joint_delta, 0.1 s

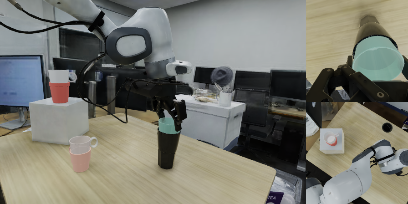R joints -8 23 -23 -108 20 144 -22, 610 -336 145, 25 -9 -96, 34 94 0, 75. Camera 137 -593 336, 80 56 -21, 58 -81 5

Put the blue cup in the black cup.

R502501497504496490509512
